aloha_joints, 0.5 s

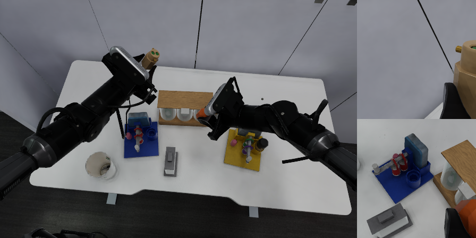R joints 26 100 -64 59 31 -82, 362 -26 308, 34 66 -67, 88 -47 -1, 34. L joints -19 83 -52 10 -14 19, 431 135 418, 88 -39 -27, -47 -77 -44, 30. Camera 83 24 858, 42 4 -91, 9 -100 0
[-0.339, 1.448, -0.902, 0.177, -0.251, 0.337, 0.30, 0.448, 1.739, -1.116, 1.034, 0.542, -1.436, 0.34]

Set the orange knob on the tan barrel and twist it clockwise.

[-0.299, 1.602, -0.795, 0.621, -0.599, 0.051, 0.00, 0.391, 1.759, -1.368, 1.005, 0.887, -1.587, 0.00]
